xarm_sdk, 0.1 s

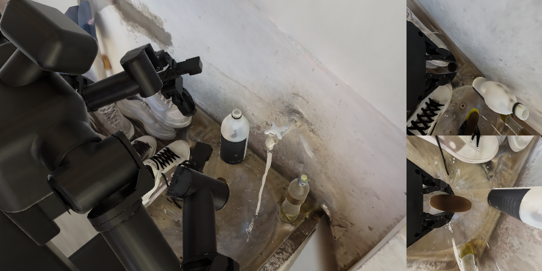R 315 -205 44, 44 -6 -89, 34 -91 24, 49. L 459 63 129, 30 -30 -91, -71 -71 0, 31. Camera -73 -573 1137, 39 42 -82, 73 -68 0
right.set_servo_cartesian([315.1, -205.1, 44.0, 165.3, -22.4, 26.3])
right.set_gripper_position(407)
left.set_servo_cartesian([458.7, 62.6, 128.7, 179.9, -24.9, -44.8])
left.set_gripper_position(254)

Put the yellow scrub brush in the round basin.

right.set_servo_cartesian([301.4, -230.7, 22.7, 163.7, -21.8, 25.4])
right.set_gripper_position(57)
left.set_servo_cartesian([465.3, 46.7, 106.8, 180.1, -23.8, -43.4])
left.set_gripper_position(0)
